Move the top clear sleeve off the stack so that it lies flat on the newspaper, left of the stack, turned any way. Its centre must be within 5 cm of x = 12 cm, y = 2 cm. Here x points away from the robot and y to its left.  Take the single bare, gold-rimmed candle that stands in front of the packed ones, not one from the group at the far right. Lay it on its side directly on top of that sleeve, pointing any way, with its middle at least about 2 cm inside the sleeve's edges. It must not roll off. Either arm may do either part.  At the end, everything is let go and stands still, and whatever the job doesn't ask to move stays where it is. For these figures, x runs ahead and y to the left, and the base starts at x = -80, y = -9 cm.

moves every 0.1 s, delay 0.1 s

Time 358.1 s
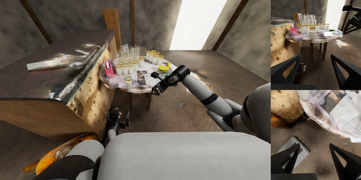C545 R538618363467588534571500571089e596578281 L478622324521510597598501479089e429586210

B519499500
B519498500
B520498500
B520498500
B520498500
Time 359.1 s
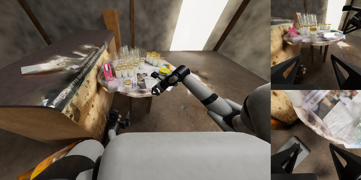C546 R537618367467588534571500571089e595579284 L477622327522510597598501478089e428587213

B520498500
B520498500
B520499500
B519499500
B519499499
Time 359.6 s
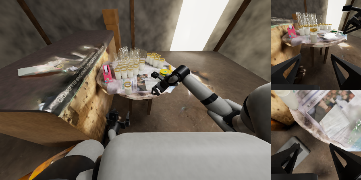C546 R539614362466588533570500572089e598575280 L479618321520510597598501480089e432583206

B519498500
B519498500
B519498500
B520498500
B520499500
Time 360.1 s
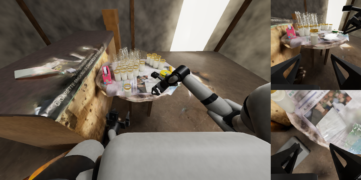C546 R536620361467588534570500571089e594581279 L476624322521510597598501479089e428589208

B520499500
B520499500
B519498500
B519498500
B519498500
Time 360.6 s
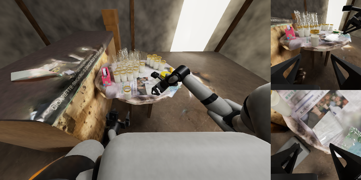C546 R538621368466588534570500571089e596582286 L478625328521510597598501479089e430590214

B519498500
B520499500
B520499500
B520499500
B519498500
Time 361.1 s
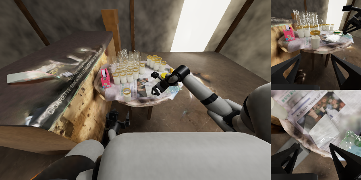C545 R537616371466588533570500572089e596577289 L477620331520510597598501480089e430584216

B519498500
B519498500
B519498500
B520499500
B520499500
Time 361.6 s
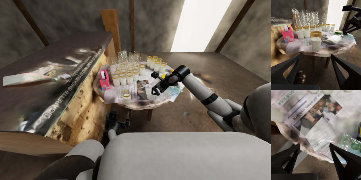C546 R539619368466588534570500571089e597580286 L479623328520510597598501479089e431587213

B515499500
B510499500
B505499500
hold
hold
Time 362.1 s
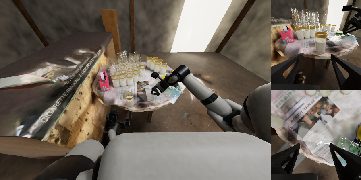C545 R535616367466588533569500573089e595577286 L476620325519510598598501481089e430585210

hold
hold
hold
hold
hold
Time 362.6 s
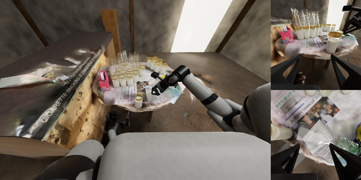C545 R535616367466588533569500573089e595577286 L476620325519510598598501481089e431585210

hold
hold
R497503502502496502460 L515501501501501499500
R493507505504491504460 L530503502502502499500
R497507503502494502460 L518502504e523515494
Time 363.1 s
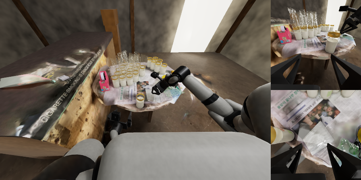C545 R532618367460586533564501577054e597576285 L484621325521509597598499479089e434587210

R500506504502495501465 L516501507503501500500e526515494
R496504507505492503481 L526503507503501500500
R498505505503494502495 L524505504
R500506504502494502500 L519500512503501500500
R496506505503492503500 L525502517504502500500e529518508
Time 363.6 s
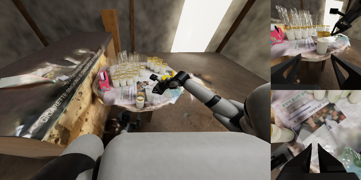C545 R530621368452582531555500583017e599574284 L494623328523505597597501477089e445595211

R497505504503493502500 L526503515503502499500e532516505
R496506505503493503500 L519501521502500499500
R494507506503491505500 L518501527502501499500
R497506504502494503500 L513500521
R497505503502494502500 L508498520502501500500e522509508
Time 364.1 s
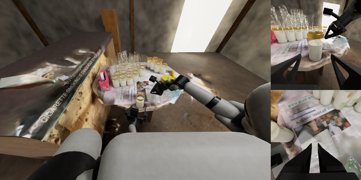C545 R528625370443577528544500590017e600574284 L504624338526501597597500474089e456603217

R495505503502493503500 L508501519e525508506
R497507503501493503500 L506503518
R496502503501496502500 L503501512
R496501502501496502500 L502499511
R496501502502496502500 L503500510501501500500e513503504
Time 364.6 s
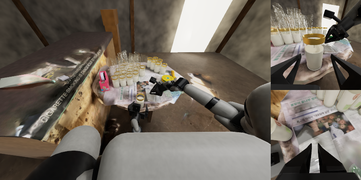C545 R526628371437573524535500594017e599574284 L507625345527500596596500473089e463606221

R498503502501497501500 L504501510e515503503
R497502502501497501500 L500501509
R496502502501496502500 L501501507
R497502501501496502500 L501500508
R498501502500497501500 L501498509
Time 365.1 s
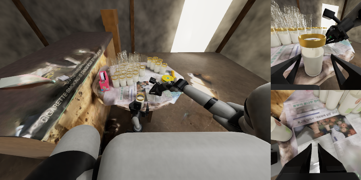C545 R525629372433571522530499595017e598575284 L508625348527500596596500473089e467607223

R498500502 L501500507e509501502
R499499502 L500501503e508500499
R499498501 L498501501
R500498501 L499502499
R500498501 L499502500
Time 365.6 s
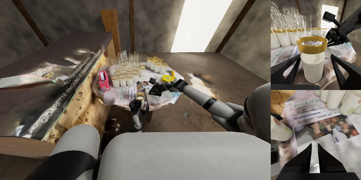C545 R525630372432571521529500596017e598575285 L509624350528499596596500472089e469608224

R500498501 L499502500
hold
R500498501
R499498501
hold
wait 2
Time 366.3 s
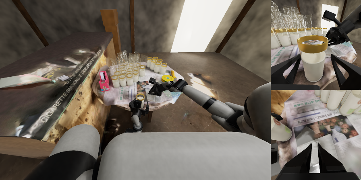C545 R525630372433571521529499596017e598575285 L508625350528500596596500472089e469608224

hold
L500499500500500500491
L500499500500500500491
L500499500500500500482
L500499500500500500482
L500498500500500500482
L500498500500500500482
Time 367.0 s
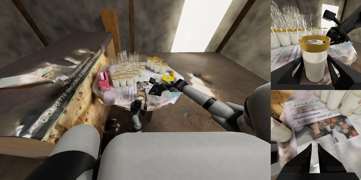C545 R525630372433571521529499596017e598575285 L508625350528500596596500472058e469608224

L500498500500500500482
L500498500500500500482
L500498500500500500491
L500498500500500500491
R492500499 L500492500500500500491
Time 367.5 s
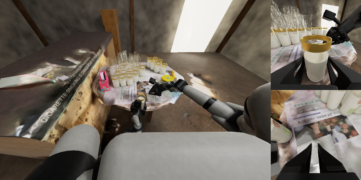C545 R525630372433571521529499596017e597575285 L508625350528500596596500472058e468608224

R484501499 L499485500
R477503499501499501500 L485481505
R477504501 L474477510500501500490
R486502502 L477482510
R491504501 L480485510
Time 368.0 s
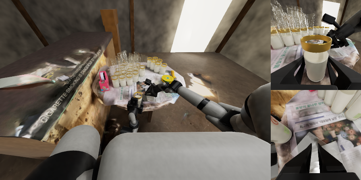C545 R514632371431570519526499597017e593578286 L500622352527505596596502473058e466607223

R497509503 L477490511
R499513501 L465488516502499500490
R498511500 L468486516501499500490e481497511
R492507499500502502500 L470486515e480497511
R486505498500504503500 L469487515
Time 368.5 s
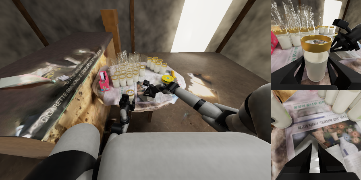C545 R513635373431570521527498596017e590580287 L486622357527507596596500473058e460607226

R480505496500505504500 L468488515502499500490
R477505495500506505500 L470491514
R473505493500506505500 L469491514501499500490
R471506492499506504500 L469490514
R468505491499507504500 L469489515501499500490
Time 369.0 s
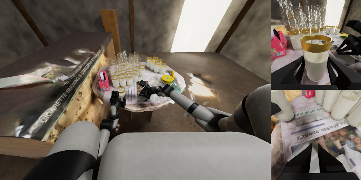C545 R502635373429564530536497593017e584586286 L469621363525507597597500475058e455607229

R466504491500507504500 L469490515
R466505491499507503500 L469490515502499500490
R465505492499507501500 L469489515502498500490
R466503494499508500500 L469489515
R467503495498508500500 L469488515502498500490
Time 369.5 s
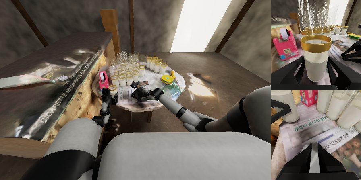C545 R485636370431560539548498588018e572592285 L453621369522509597598499478058e452606234

R468504496498508500500 L468488514502498500490
R468504495499507500500 L469488514503498500490
R469505495499507501500 L469488515503498500490
R472506495498507500500 L469487515503498500490
R475506495498506500500 L482485511503499500490
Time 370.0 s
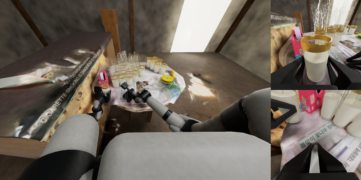C545 R469636370435560548558498581018e558595284 L437622373518511598598499482058e449605240

R476506493498506500500 L493484506504499501490
R480506495498505500500 L501487504503500500490
R482505494498504500500 L501488503503500500490
R492493495496503496500 L501488503503500500490
R498482495493502493500 L501488503503501500490
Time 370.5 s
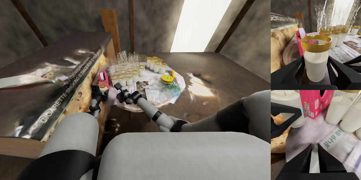C545 R459636368440562551564499577018e549595285 L435621374517510598599500483058e448605241

R515479498493501493500 L501489503
R527476504496501495500 L500492502
R528482505498501497500 L500495501
R533491504496502496500 L500497500
R534491502495502495500 L500498500
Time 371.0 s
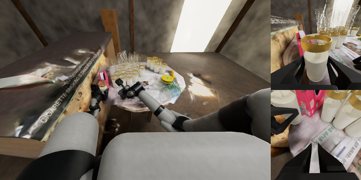C545 R470629368447572545565500576018e552593288 L435619375517508598599500483058e447605242

R528490504497502496500 L500498500
R528488504497501497500
R533489501495501496500
R530490504496502496500
R528490503496501496500
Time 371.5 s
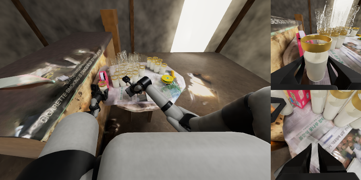C545 R485624370455579542567499574018e559591290 L435619375517508598598500483058e447605242

R532490501495500496500
R529490504497501496500
R529491504497502496500
R526492500496501497500
R527490503497501496500
